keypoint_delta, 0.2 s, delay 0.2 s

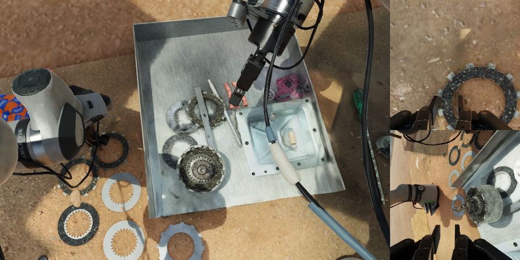R 87 519 277, -44 58 -68, 20 81 55, 25. L -298 776 261, 0 100 0, 95 0 -32, 33. Camera 784, 0 93 37, 100 0 0

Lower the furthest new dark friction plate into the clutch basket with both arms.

R500500500501504503499497497 L500500500469499511531499490
